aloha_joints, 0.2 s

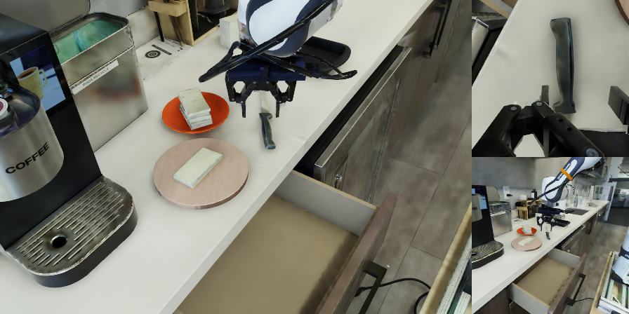R joints -2 9 2 -133 -2 144 56, 527 1 241, 2 -1 -100, 82 58 1, 66. Camera 108 590 790, 47 -56 -68, -79 -61 -5
[-0.034, 0.148, 0.037, -2.321, -0.035, 2.516, 0.971, 0.75]

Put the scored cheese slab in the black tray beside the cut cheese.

[0.072, 0.129, 0.075, -2.249, -0.039, 2.401, 1.307, 0.75]
